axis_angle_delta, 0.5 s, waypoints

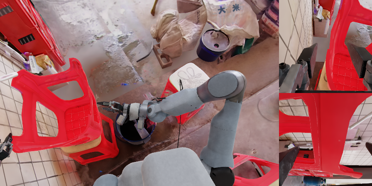R 384 229 823, 32 95 -3, -3 4 100, 101. L 272 585 962, 79 18 -58, 30 -94 12, 46. Camera 105 72 1637, 36 -7 -93, -18 -98 0

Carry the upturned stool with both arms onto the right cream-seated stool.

right position: 1.6 6.6 0.2; rotation: -0.14 0.54 -0.83 0.1; gripper: 10.1
left position: 1.9 0.5 -4.2; rotation: -0.70 0.58 -0.41 0.7; gripper: 4.5
